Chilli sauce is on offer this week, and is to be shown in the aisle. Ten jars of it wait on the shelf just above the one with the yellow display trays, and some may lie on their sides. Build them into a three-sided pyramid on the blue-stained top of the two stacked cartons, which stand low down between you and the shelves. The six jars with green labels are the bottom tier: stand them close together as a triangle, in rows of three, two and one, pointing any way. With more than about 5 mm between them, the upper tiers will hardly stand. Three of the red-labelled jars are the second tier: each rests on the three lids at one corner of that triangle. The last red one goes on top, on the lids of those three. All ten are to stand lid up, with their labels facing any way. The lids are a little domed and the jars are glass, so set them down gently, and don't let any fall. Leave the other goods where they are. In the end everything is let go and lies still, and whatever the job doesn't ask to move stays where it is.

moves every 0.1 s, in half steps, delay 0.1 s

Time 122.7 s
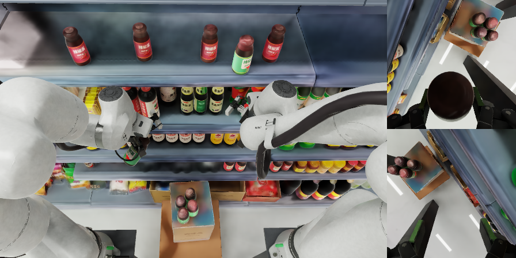C558 R555726380486598512558498581080e596590289 L452743372506600500547497412058e426592299

R505406486507524509500 L488574529506528506490
R507406486510524507500 L488578531506530504490
R509398491512526507500 L488588529506534502490
R509416489510522505500 L488574525506528502490
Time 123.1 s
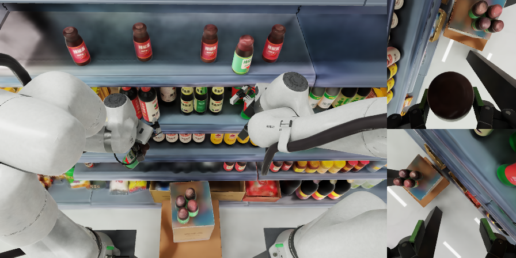C558 R555712382483597519568498573080e603590277 L450756373504600498535497407058e434597312

R511412491510522507500 L488578525506530500490
R511410493512524507500 L488580527506532496490
R512402499514528507500 L490588527508536495490
R510420495510522505500 L488572525508530495490
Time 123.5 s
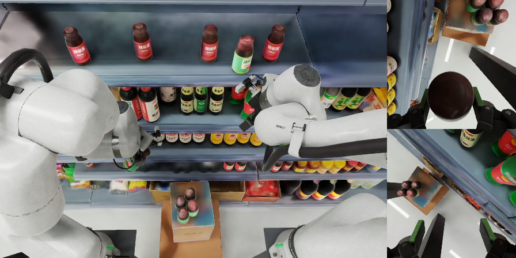C558 R555700383480594527575497566080e607591267 L448768373505600497522496403058e436604324

R510416499512522505500 L494572522507530492490
R510412505514524505500 L505572518505530488490
R509404511516526507500 L511574517505532484490
R510418507512522505500 L509560517507526486490
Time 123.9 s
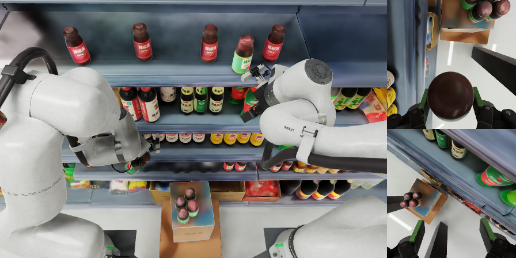C558 R555690385479592534581497559080e608593259 L449777373509599495511494401058e432611334

R509416511514522505500 L513562513505526484490
R507412517518524507500 L521566508505528480490
R504404522519526509500 L530570506504530478490
R503422518516520507500 L523556508505524482490
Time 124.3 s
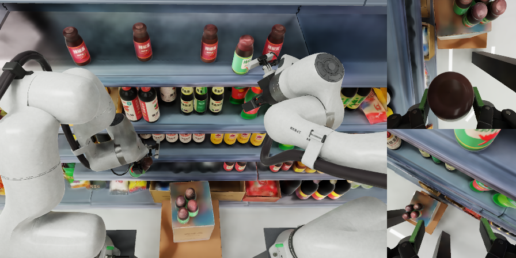C558 R555677388478587544587497549080e608596252 L451788372519598491498491400058e422622344

R500420524519520509500 L530562506503524480490
R496418532523520514500 L538568503504526476490
R493414538527522516500 L546572499504528474490
R491422541527520516500 L550580498502528472490
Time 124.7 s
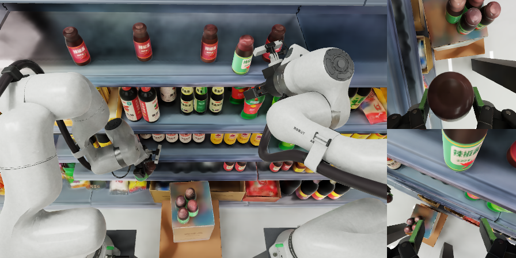C558 R555667392477582553590497543080e608597249 L455796371527595487488490401058e414632351

R489430541525518516500 L554584496502526470490
R487438543523518516500 L559584494500526468490
R487458539515514511500 L563584491500526468490
R487474537511510509500e486488525 L565582489499526466490
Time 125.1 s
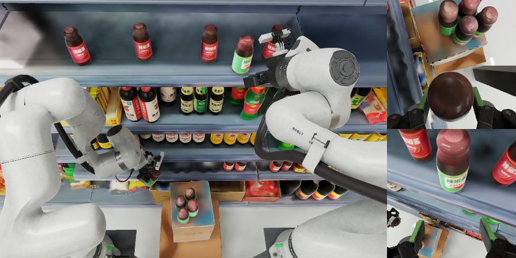C558 R554658397476573564593498537080e606597248 L462808369538591481476490403058e405647356

R485488537508508507500e487484533 L567582489499526466490
R488494531504506504500 L555558494500520474490
R490494525 L555558494502518474490
R491492517 L559560492500518472490e462606495
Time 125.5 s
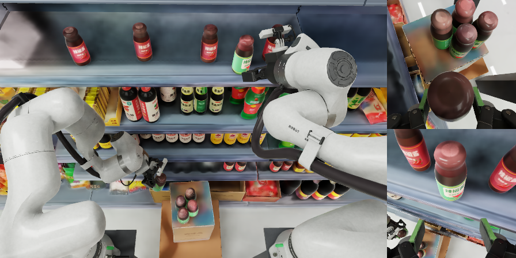C558 R553658400476572565594500535080e605596250 L470821366548584475465492407058e399665358

R493490514 L565566487500522468490
R493490512 L555554490500516472490
R493490510 L555556492500518474490
R495492508 L555550492500518476490
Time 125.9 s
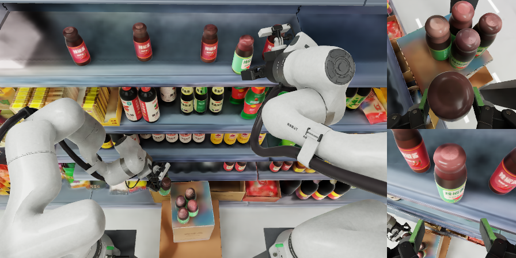C558 R552657401476571566594500534080e604595251 L475829364554578470458494409058e397677358

R496496506 L555544492502520476490
R496498504 L553538494502520478490
L543530493501516482490e516552495
L540522495501518488490e530534500
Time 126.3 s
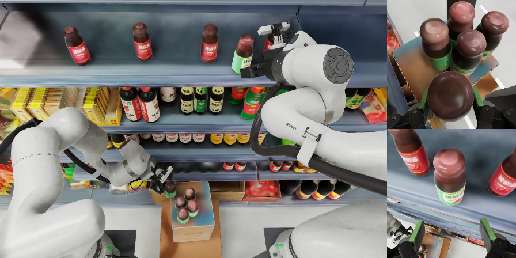C558 R552657402477571567594500533080e604595252 L481835363559573465451497413058e397686357

L536514497503520492490
L536506497502522496490
L536502497502522496490
L533502494502520498490
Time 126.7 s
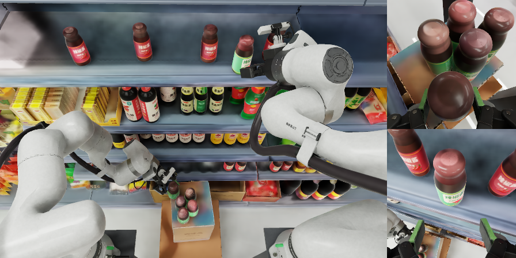C558 R552657402477571567594500533080e604595252 L485838363558571460445498416058e401690357

L529502494500520498490
L525504492500520498490e551496510
L517502491500518498490e543494509
L511502491502514498490
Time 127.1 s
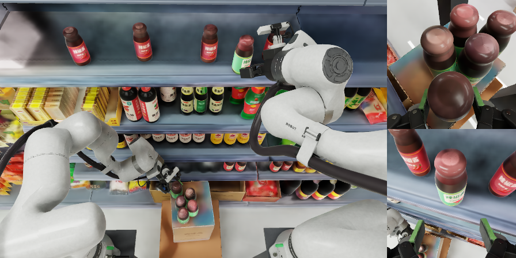C558 R552657402477571567594500533080e604595252 L488838363556571457440498420058e406691358

L505500488502510500490
L501498488500508500490
L497498488500506500490
L497498490500506498490
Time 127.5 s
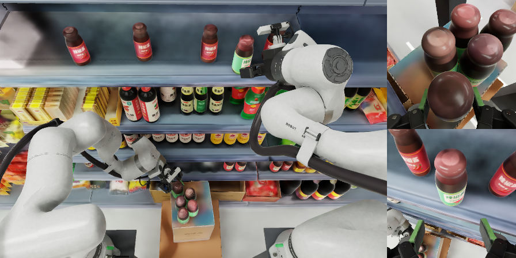C558 R552657402477571567594500533080e604595252 L489839363555571456438499421058e408691358

L499496490
L500496494
L500496496
L500496498
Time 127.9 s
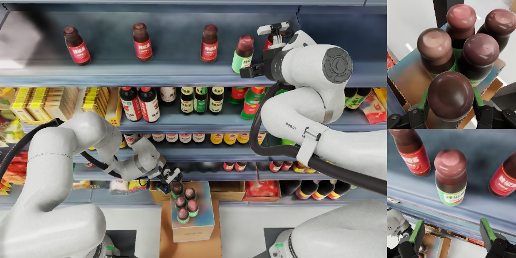C558 R552657402477571567594500533080e604595252 L489839362555570455437499423058e409691358

L498496500
L496496500
L496496500
L498496500
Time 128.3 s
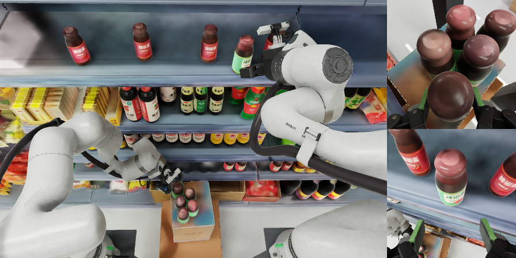C558 R552657402477571567594500533080e604595252 L489839362554571455436499423058e409690358

L498496498
L500496498
L500498496
L500498496
hold
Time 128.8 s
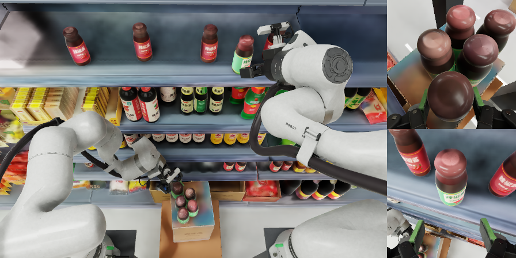C558 R552657402477571567594500533080e604595252 L489838362554571454436499423058e409690358

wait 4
R500502506 L504504498
R497502514 L508506497
R490504531 L513508493
R484504549 L517512491
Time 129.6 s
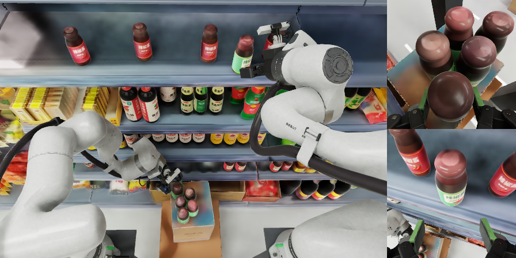C558 R551657402477571567594500533080e604595253 L489838361554570454436499423058e409690358

R477506570 L514512495e522506502
R469508588 L512514497e522506502
R469510592 L508516501
R469510592 L504516504
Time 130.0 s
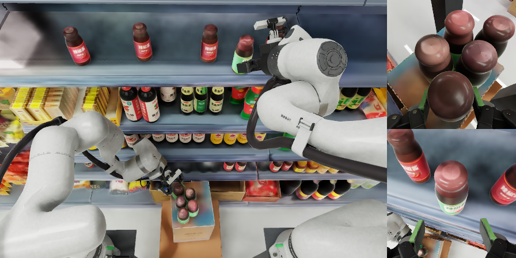C558 R549657410476570567594500534080e601592260 L491838360555570454436498423058e411690359

R474510578 L502518506
R479508565 L502520506
R486504547 L504520504
R492502531 L504520504
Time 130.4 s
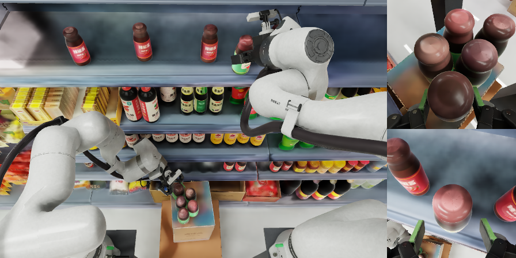C558 R546658417476571566594500534080e598590269 L490839360554570454436498423058e412690359

R494500522 L506518504
R497500518 L506518506
R497500516 L506518506
R497502514 L506518506
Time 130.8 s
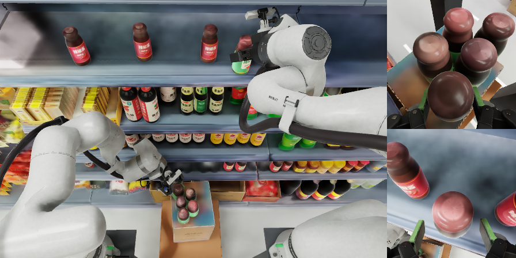C558 R545658419476571566594500534080e597590271 L490839360554570454436498423058e412690359

R499502514 L508516505
R499504510 L506514504
R500502506500500500460 L506512502502498500522
R502500504500500500460 L504506504502498500522
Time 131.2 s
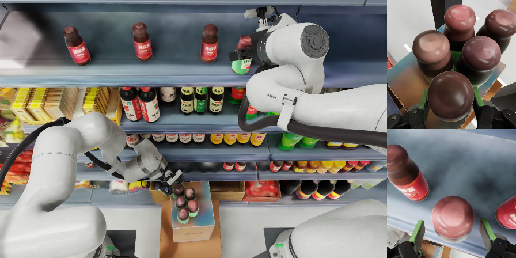C558 R545658420476571566594500534077e597590272 L491841360554571454436499423058e413691358

R502498500500500500463 L502502504502498500522
R502498498502500500473 L500502504502500500514
R502500496500500500482 L498502502502500500506
R502500496500500500483
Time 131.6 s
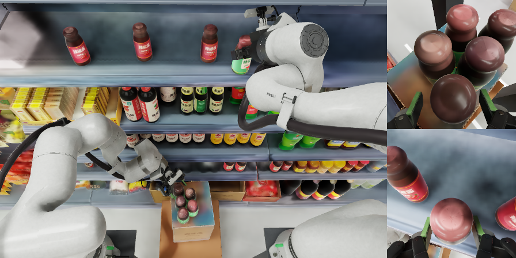C558 R545658421476571566594500533058e597590273 L491841361554571454436499423080e413692358

R502500496500500500483
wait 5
R502486496 L490496505
R502474496 L479492514
R502470496 L461484517500488500500
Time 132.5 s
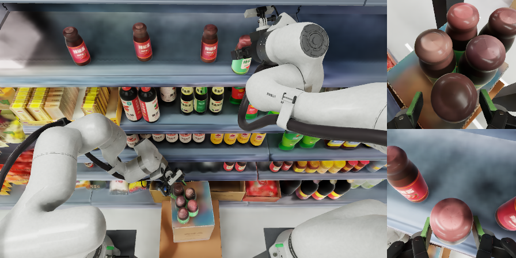C558 R545658421476571566594500533058e597590273 L491841361554571455436500423080e411691358

R502468496 L444476520500478500500
R505468486 L430454519502470506500
R508466479 L425432514501466510500
R510466473 L435420509501470512500
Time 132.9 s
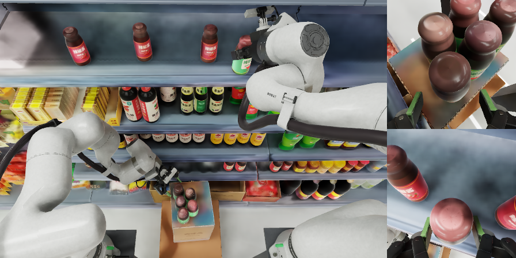C558 R545658420477571566594500533058e597590272 L482840365558573464447500415080e405688358

R515466455 L441406508501474518500
R523468440 L445398506500478524500
R526468426 L445392506500480528500
R523468432 L456406503498484524500
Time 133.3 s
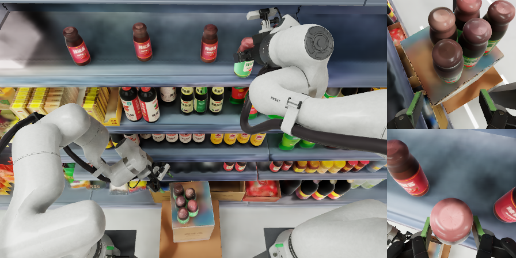C558 R547657415477572566594500533058e599591266 L474830368556579474458499409080e399677358

R528468422 L454406503498484526500
R531468412 L450406504498482528500
R534470400 L445404506500480532500
R529470412 L454416503500484528500
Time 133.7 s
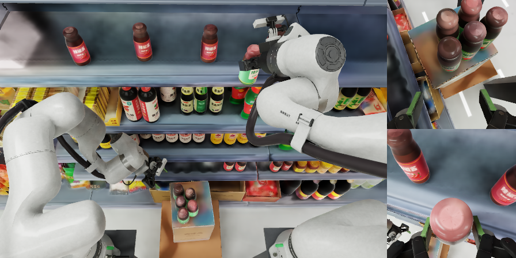C558 R551657405477572565594500533058e603594256 L468819371549585479466497406080e400663358

R526490418496496496490 L450412504500482530500
R524512424488492493490 L445410506500480530500
R521530427483488489490 L441404508502476532500
R516548441479484486490 L441396510501474534500
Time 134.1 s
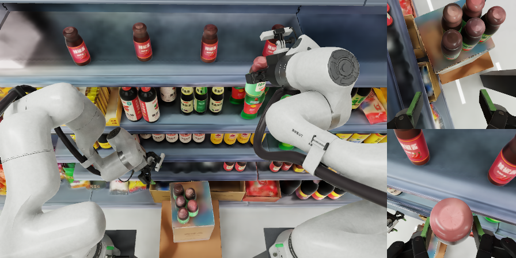C558 R555660394478576561594499535058e606598246 L462809373540590485475495403080e405649356

R508558452477480484490 L443390508503472536500
R503560462475480484490 L447390508503474534500
R498566472477478484490 L455390507504474532500
R496570480477476484490 L464392505504472530500
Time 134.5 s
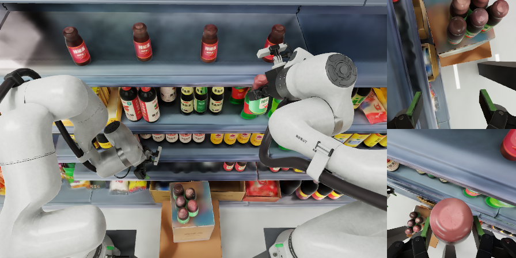C558 R557673386480585549591497542058e608598246 L454797375527596491488495401080e414633351

R495574484477474484490 L465394505504470528500
R495554492483480489490 L476416500502476522500
R494556494485480489490 L484414497503474518500
R495558492485478489490 L490412495501472516500
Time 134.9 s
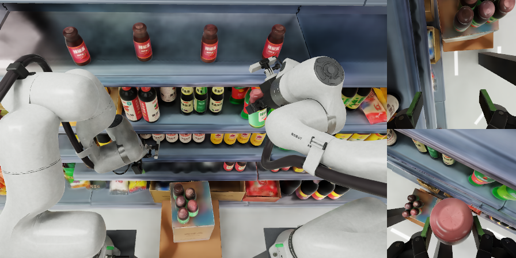C558 R557685383482591538586496551058e608596253 L450786377516599497500497400080e425620343

R495570490483474489490 L494406494501468516500
R495556492485478491490 L501416492499474512500
R492560493487478491490 L513406489497472508500
R490564495487476491490 L517400483496468506500
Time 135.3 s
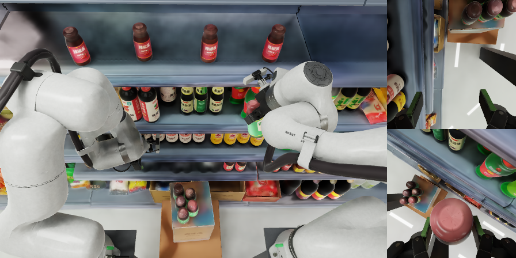C558 R557697380483595527580497559058e607593260 L448776378508600502512501401080e434612333

R490572495487474489490 L517392483496464504500
R490558499491478491490 L519406481496470502500
R490564503492476493490 L522402478496470498500
R490568505494474494490 L520400475496468496500
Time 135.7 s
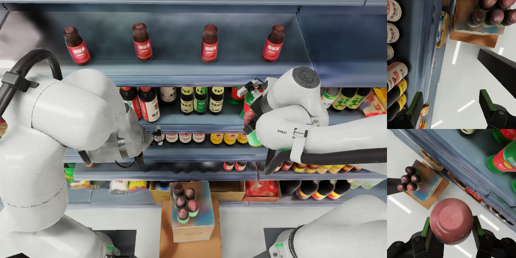C558 R558710377486597517572498569058e604591270 L450763379505600504528502404080e438602319

R490578505492472493490 L520392475496466494500
R488564505494478494490 L518408475496472494500
R487568507494478494490 L518404473497472492500
R485572509494476496490 L516402473499472490500
